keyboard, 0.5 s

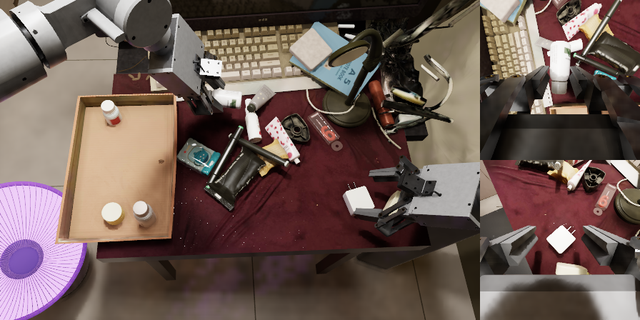R 260 691 233, -51 82 27, 44 -3 90, 68. L -21 647 412, 35 92 17, -7 20 -98, 33. Camera 756, 3 92 40, 100 -4 0

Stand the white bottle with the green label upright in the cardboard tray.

L> a11 f5 s4 i2 e2 j5 x6
